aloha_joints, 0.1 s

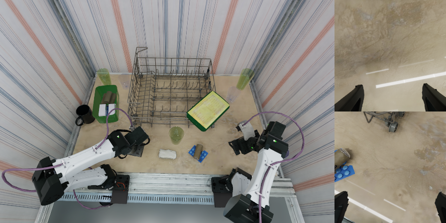R joints -31 46 46 -70 -29 -52, 176 -320 171, 51 25 -82, 43 -90 0, 90. L joints -51 59 40 -57 -14 -37, 153 184 99, 34 -1 -94, -20 -98 -6, 61. Camera -165 10 952, 54 1 -84, 2 -100 0
[-0.887, 1.028, 0.690, -0.993, -0.242, -0.641, 0.67, -0.541, 0.802, 0.810, -1.226, -0.500, -0.911, 0.99]

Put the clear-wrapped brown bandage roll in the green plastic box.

[-1.058, 1.147, 0.748, -0.895, -0.321, -0.818, 0.68, -0.541, 0.802, 0.810, -1.226, -0.500, -0.911, 1.00]
